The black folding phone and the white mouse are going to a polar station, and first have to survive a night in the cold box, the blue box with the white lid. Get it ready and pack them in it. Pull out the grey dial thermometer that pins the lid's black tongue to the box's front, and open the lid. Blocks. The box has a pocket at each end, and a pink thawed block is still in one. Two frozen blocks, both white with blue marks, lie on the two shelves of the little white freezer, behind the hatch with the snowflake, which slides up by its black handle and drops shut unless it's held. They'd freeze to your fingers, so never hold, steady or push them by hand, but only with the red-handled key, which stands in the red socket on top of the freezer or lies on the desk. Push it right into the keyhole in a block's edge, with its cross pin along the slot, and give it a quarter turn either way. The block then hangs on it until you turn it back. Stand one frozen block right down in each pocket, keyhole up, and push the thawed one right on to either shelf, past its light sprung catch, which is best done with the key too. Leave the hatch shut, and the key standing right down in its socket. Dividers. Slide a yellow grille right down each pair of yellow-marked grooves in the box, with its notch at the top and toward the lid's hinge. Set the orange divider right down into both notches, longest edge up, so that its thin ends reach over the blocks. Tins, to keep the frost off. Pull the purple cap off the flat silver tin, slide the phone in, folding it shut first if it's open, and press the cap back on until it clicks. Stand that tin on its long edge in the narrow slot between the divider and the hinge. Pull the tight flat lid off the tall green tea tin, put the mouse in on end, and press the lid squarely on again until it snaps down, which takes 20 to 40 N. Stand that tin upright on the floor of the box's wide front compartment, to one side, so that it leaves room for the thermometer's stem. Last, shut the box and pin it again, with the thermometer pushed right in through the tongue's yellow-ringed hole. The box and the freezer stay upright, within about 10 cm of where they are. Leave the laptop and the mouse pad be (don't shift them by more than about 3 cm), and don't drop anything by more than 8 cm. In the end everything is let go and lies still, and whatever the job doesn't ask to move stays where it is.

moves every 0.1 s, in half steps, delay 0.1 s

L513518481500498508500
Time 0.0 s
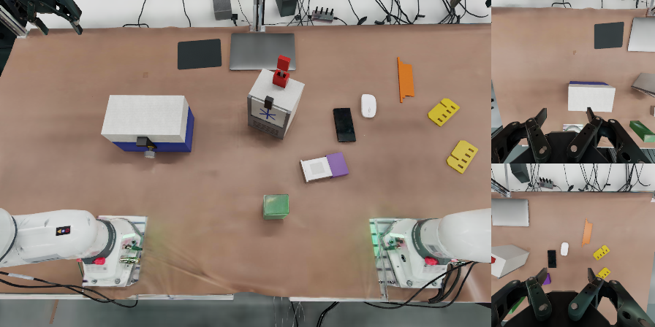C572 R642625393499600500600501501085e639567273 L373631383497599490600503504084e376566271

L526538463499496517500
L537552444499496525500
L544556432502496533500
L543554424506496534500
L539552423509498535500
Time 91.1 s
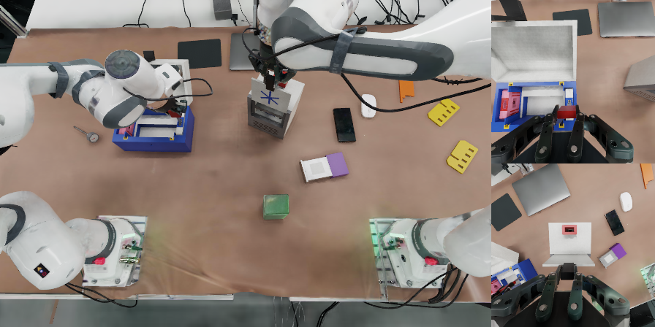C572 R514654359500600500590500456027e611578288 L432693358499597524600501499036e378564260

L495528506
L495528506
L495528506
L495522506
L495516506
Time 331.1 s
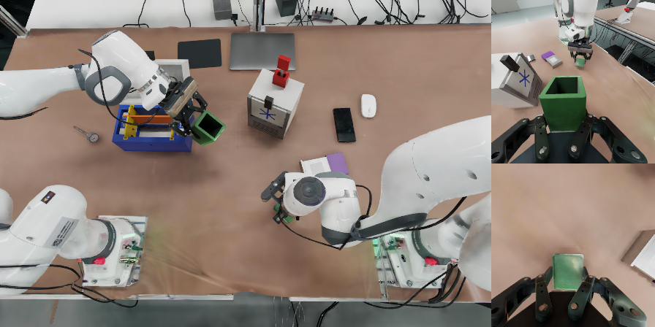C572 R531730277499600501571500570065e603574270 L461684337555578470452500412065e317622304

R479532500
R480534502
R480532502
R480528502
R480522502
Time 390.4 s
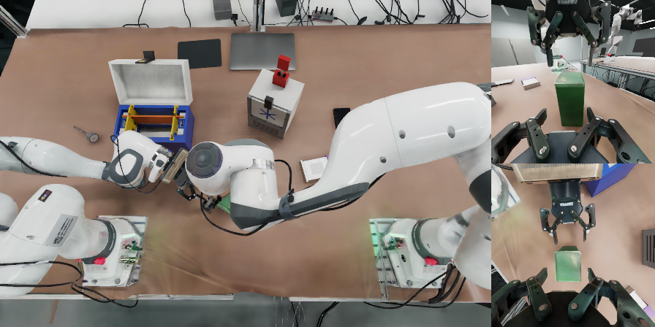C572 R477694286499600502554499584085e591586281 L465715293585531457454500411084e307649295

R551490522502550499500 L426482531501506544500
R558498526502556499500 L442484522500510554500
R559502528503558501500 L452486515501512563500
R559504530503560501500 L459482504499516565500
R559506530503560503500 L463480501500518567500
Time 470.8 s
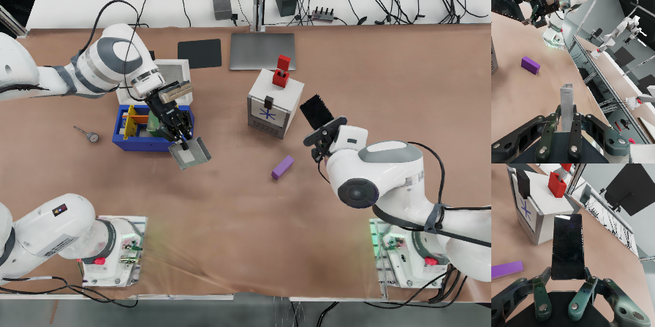C572 R563682329517573566578449536072e635565234 L450678318544558431461443427025e378568279

R434416462497472478490 L511580421471520501490e469550604
R428420457495470476490 L509562443479514500490
R423424455492468473490 L509542462485510500490
R433436460491472478490 L508526479492508500490
R426446458488472476490 L504518484496506501490
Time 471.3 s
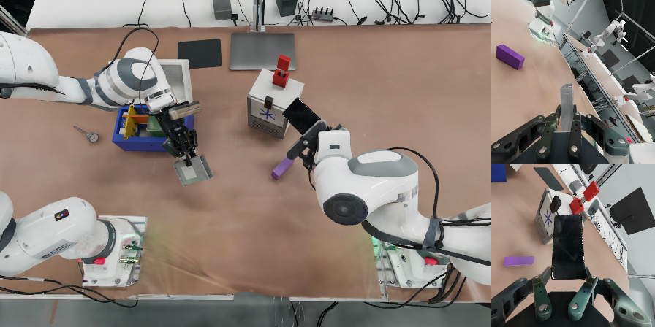C572 R552670323516570569561438549072e637566233 L451688309539549422456435437025e373573290

R421456453486470475490 L505514488496506501490
R429470459485474478490 L505514488496506501490
R419478456482472476490 L505512488496506501490
R411482454479470473490 L506510492
R423486461480476477490 L506504498
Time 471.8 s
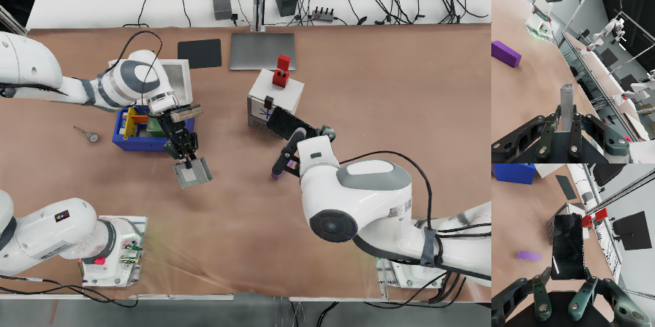C572 R541663317514569571543432559072e635565235 L451689307536549421456434439025e373574292

R415486455478472475490 L503500503
R410488453477470472490 L502498506
R426490458480476477490 L499496504
R419490454478474475490
R414492451477470472490
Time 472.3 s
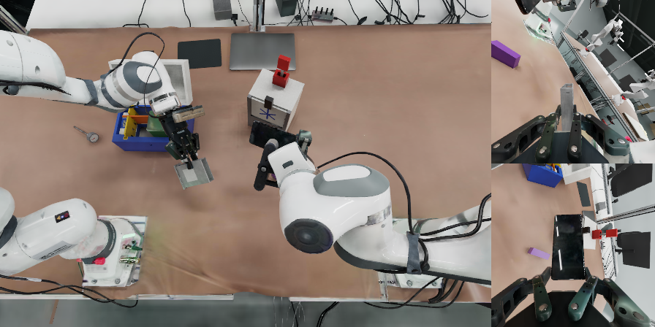C572 R529661311513572568522431569072e629565242 L452690307536548420455434440025e373576294

R404490446475464466490 L499498496
R398492442472462465490 L499498496
R397500446473468467490 L499498496
R405508456475474472490 L499498496
R414512466478478475490 L499498496
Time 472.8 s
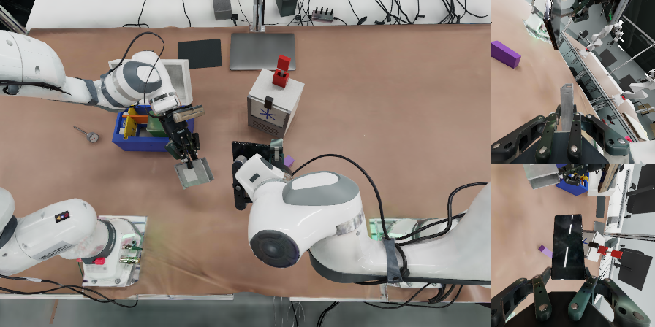C572 R516659303513575565495436576072e620566251 L452690307536548420455434440025e373576294

R432510477482482483490 L499498496
R441510487488488487490 L499498496
R450508494493490492490 L499498496
R455504495496492493490
R459504496496494495490
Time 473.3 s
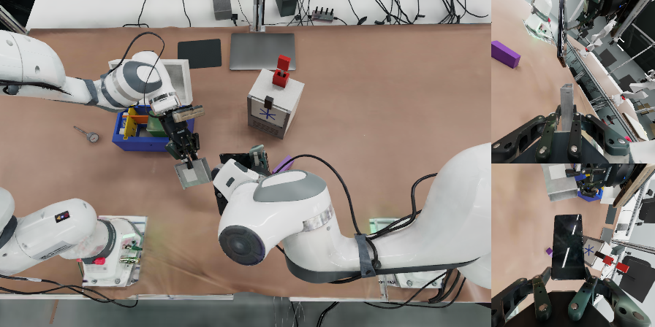C572 R507663300515579560485442580072e611569259 L452690307536548420455434440025e373576294

R461502495496494495490
R461502495497496497490
R463502497
R463504497
R470500497
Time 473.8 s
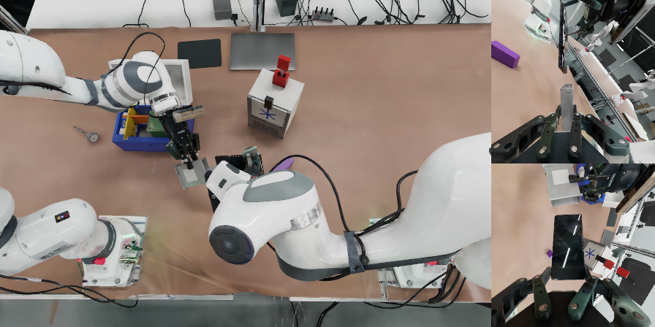C572 R504665300515579559483443580072e607570262 L452690307536548420455434440025e373576294

R474498496
R478494496
R480492498
R480492498
R482492497
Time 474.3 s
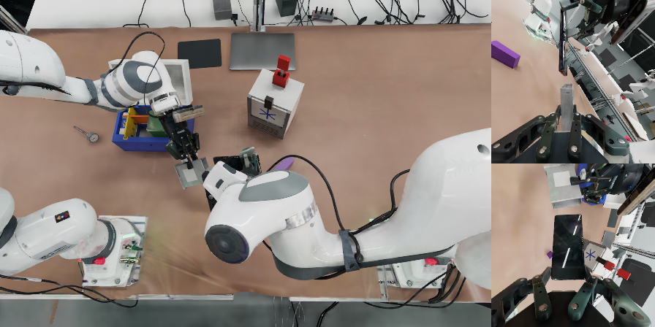C572 R502665300515579559483443581072e606571263 L452690307536548420455434440025e373575293

R483496499
R487498500
R492500502
hold
hold
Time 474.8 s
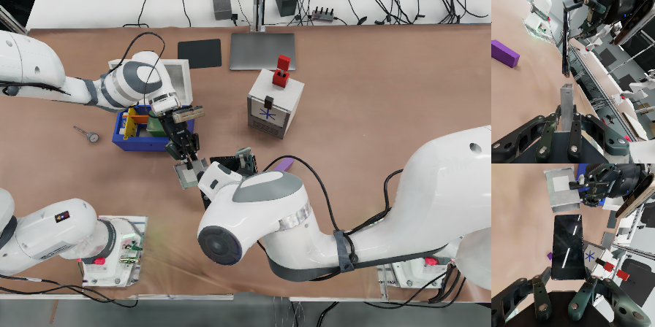C572 R500665299515580559483444581072e604572264 L451690307536548420455434440025e373575293

hold
R504498501
R504498499
R504498501
R504498501
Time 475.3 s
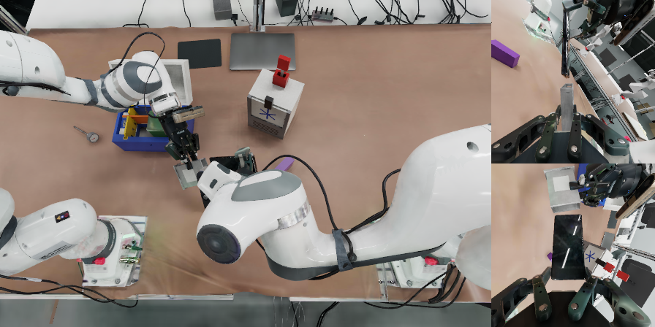C572 R500665300515580559482444581072e604572265 L451690307536548420455434440025e373575293

R504498501
R504498501
R504498501
R499500503501498502490
R492504502501498504490
R489506504500496508490
R485510505500496508490
R489510504500498508490
R495508504500500506490
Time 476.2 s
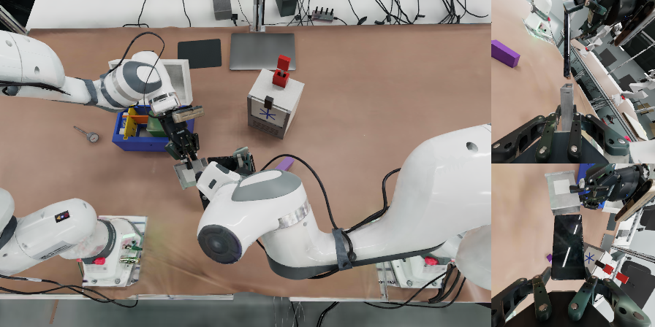C572 R498665300513580559481444580072e604572265 L451690307536548420455434440025e373575293

R496506501
R498506501
R498506501
R498506501
R501506502
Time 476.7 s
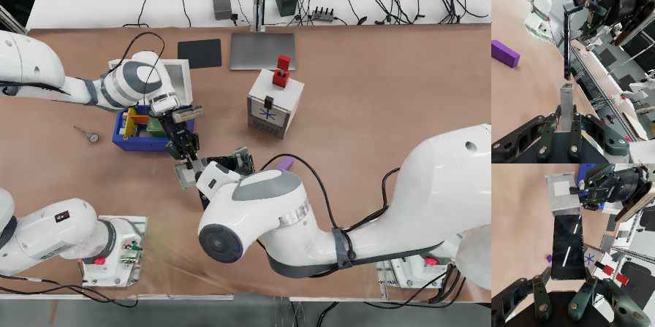C572 R498666300512580559481444581072e604572265 L451690307536548420455434440025e373575293

R503502501
hold
R503496501
R503496501
R502494499
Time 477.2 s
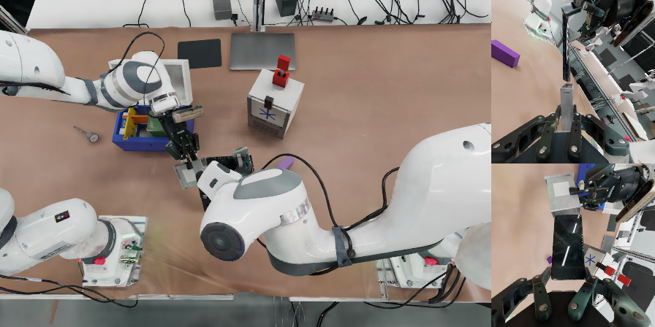C572 R497667300511580558483444581072e604572265 L451690307536548420455434440025e373575293

R502496499
R502496499
hold
hold
R496504499
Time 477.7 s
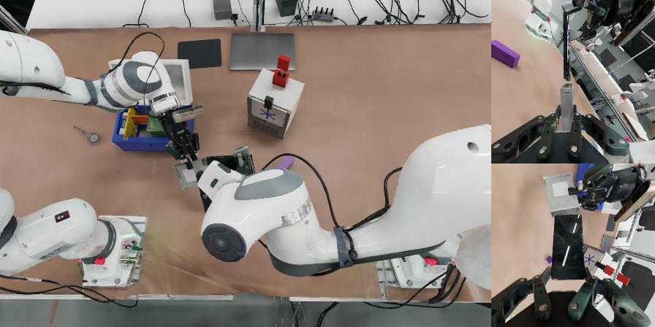C572 R498666300511580559483443580072e604572264 L451690307536548420455434440025e373575293

R491508499
R485512498
R480516496
R481522491
R481526485
R480530483
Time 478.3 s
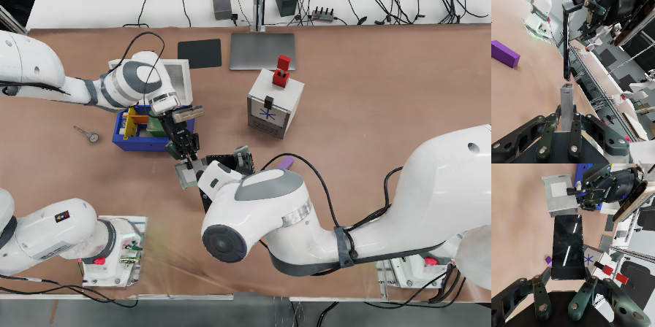C572 R498666301511579560483442580072e604572264 L451690307536548420455434440025e373575293

R480530483
R473524494492494494490
R468520504489490491490
R467516508490488488490
R464514513488488489490
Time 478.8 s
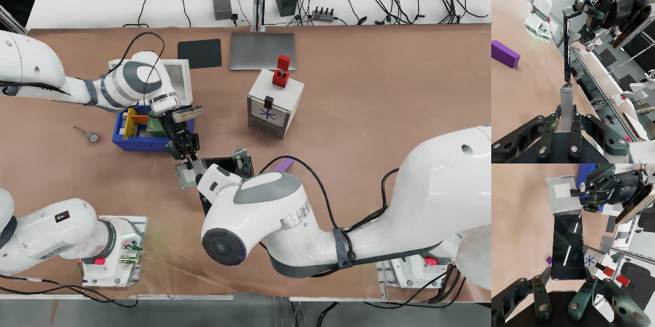C572 R497667300510579560482442580072e604572265 L451690307536548420455434440025e373575293

R462514514488488487490
R463516516486488488490
R462516514486490488490
R464516513486490488490
R466516513485490486490
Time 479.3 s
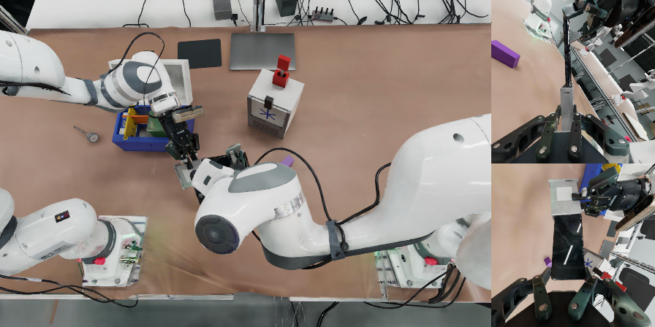C572 R494666303510581558474446580072e602574267 L451690307536548420455434440025e373575293

R469516508488492489490
R471518503489496491490
R474522498489498493490 L504498499
R474522498490498495490 L503498497
R474522496490498495490 L503496497
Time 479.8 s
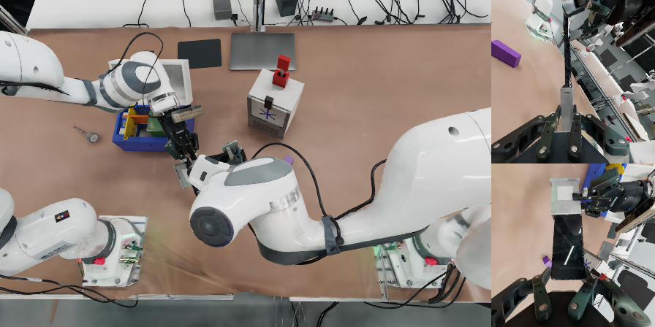C572 R493666304511581557470448580072e601574268 L451690307537548420455434440025e373575293

R474522496490498495490 L503496497
R475524495490498495490 L503496497
R475526495489498497490 L503496497
R475526495489498499490 L504496499
R477526494489500499490 L506496498
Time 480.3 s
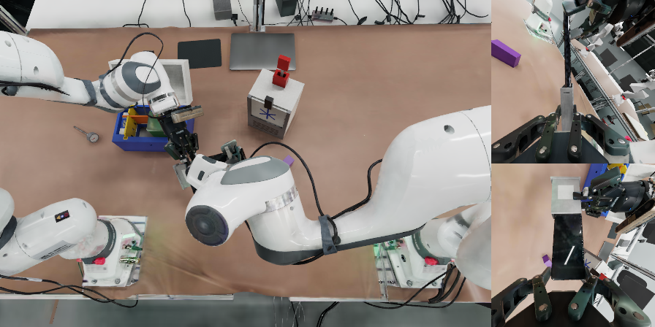C572 R493665305512581557468449580072e600575269 L451690307536548420455434440025e373575293

R477526494490500501490 L506496498
R477526494490500501490 L506496498
R477524494490500501490 L506494498
R486520490492502502490 L506494498
R498516486495506506490 L506494498
R507514483497510509490 L506494498
R517510480500512513490 L506494498
R517508482499510511490 L506494498
R522502485501510510490 L504496501
R527496485501510510490 L503496503
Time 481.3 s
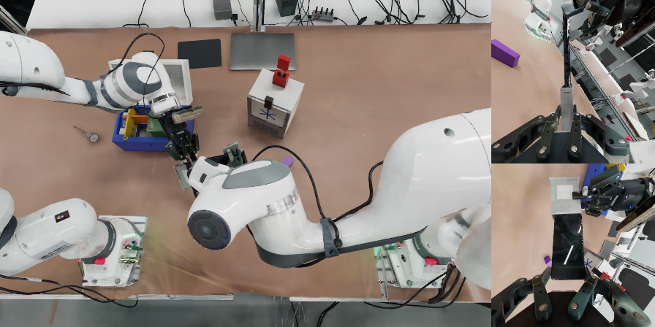C572 R494666303512581557472447580072e600575268 L451690306536548420455434440025e373575293

R529494487502512512490 L499496504
R526494490501510510490 L497498505
R528492489500510508490 L493500504
R531490491500510508490 L492504507
R534490489502512508490 L491506505
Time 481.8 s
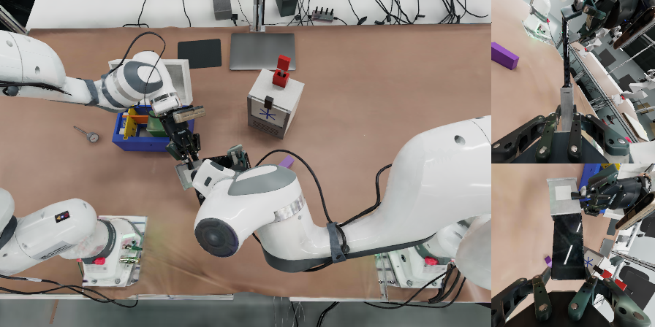C572 R495666302511580559476445580072e602573266 L452689306536547420454434440025e373575293

R538488488502512508490 L491506505
R534490489500510506490 L491506505
R531492491500508506490 L491506505
R527494492497506505490 L493506504
R525496492497506505490 L494504502
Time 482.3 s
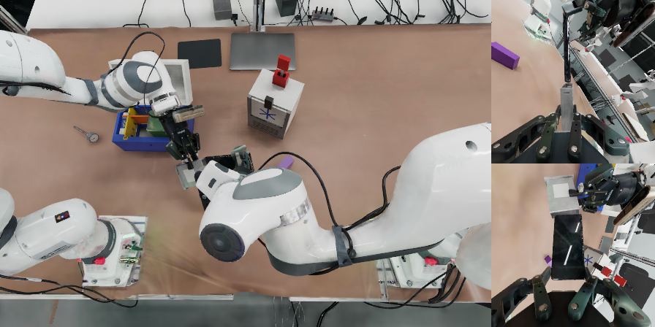C572 R497665301511579560480443579072e604572265 L452689307537547420455434440025e373575293

R523496493497506503490 L496504501
R523496493497506503490 L496504501
R519494494 L496504501
R513494496 L496504501
R508496498 L498502501
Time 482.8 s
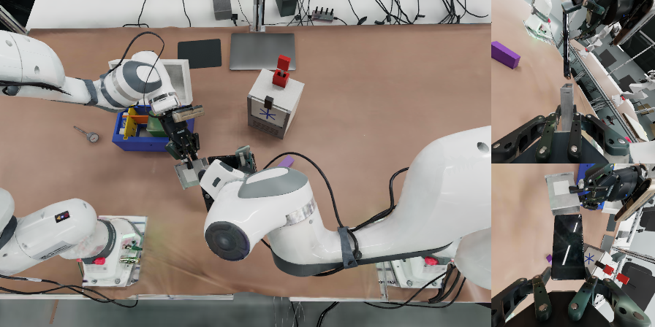C572 R499665301511580559482444581072e606571263 L452689307536547420455434440025e373575293

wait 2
R496504501
R496502501
R496502499
R496502499
R496502499
R496502499
R496502499
R496502499
R489506499
R485508500
R479512500
R477514501
R477512501
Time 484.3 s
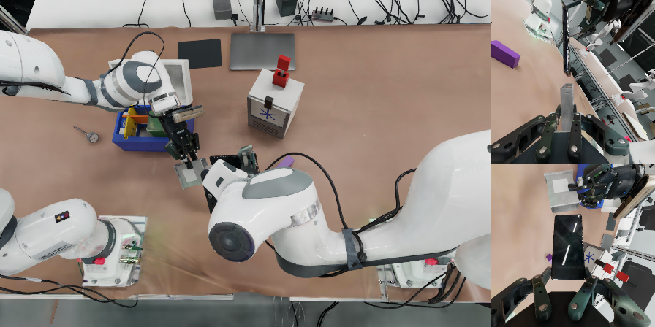C572 R500665301511580559483443581072e607570262 L451690307536548420455434440025e373575293

R480510502
R482506502
R484504501
R484502503
R486502502
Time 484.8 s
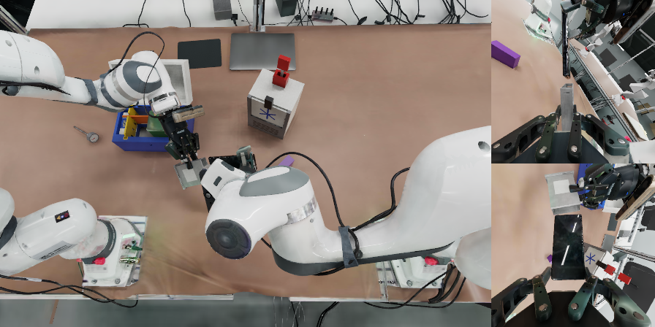C572 R499666300511581558483445581072e606571264 L452690307536548420455434440025e373575293

R486502502
R491502505
R496500508
R500498506
R502496506
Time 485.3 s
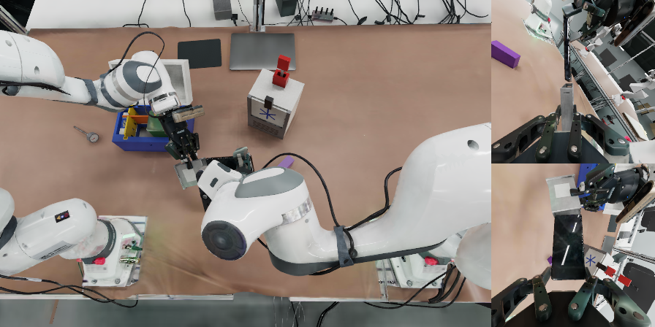C572 R497666300511581558483444581072e604572265 L452690307536548420455434440025e373575293

R503496503
R503496501
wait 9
R498500501
R494504500
R489508499
R485512498
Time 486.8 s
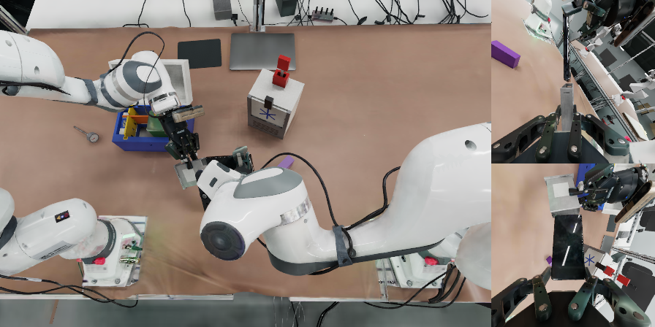C572 R497666301511580559483443581072e604572265 L452690307536548420455434440025e373575293

R485518492
R484522488
R486524488
R487524491
R480518504494494494490
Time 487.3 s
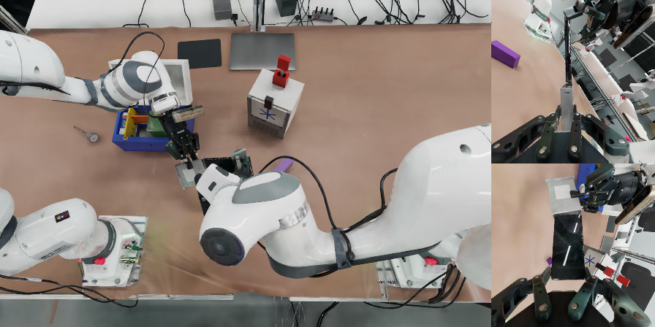C572 R496667299510580560483443580072e603573265 L452690307536548420455434440025e373575293

R475512514491490490490
R475510514491490490490
R476510516490488488490
R477510513490488488490
R477510513488488487490
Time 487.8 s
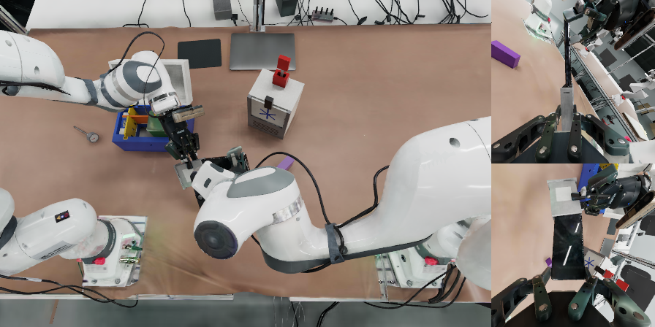C572 R494667301511580558478445580072e601574267 L452690307536548420455434440025e373575293

R477510513488488489490
R475510514488488489490
R475512514486488490490
R478512511489492491490
R483512507490494495490
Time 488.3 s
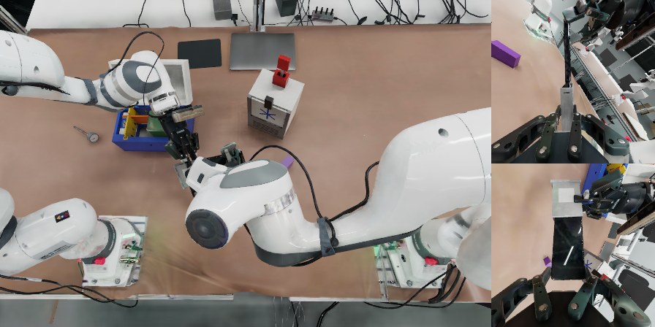C572 R492667304512581557470448580072e599576268 L451690307536548420455434440025e373575293

R489512504491496497490
R490510501492496496490
R492508500492496496490
R492508502492498496490
R494510500493498498490
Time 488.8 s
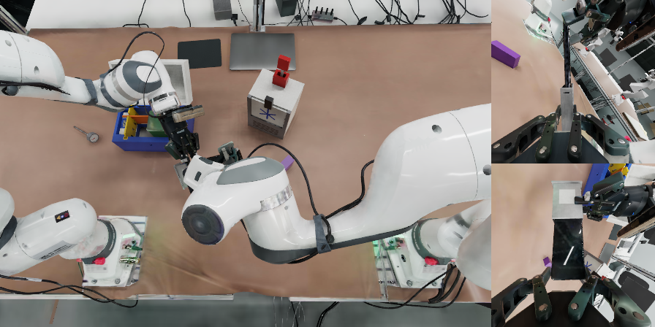C572 R491667304512582556468450580072e598576270 L451690307536548420455434440025e373575293

R496508499493500498490
R499506496
R500502494
R503500491
R504498492
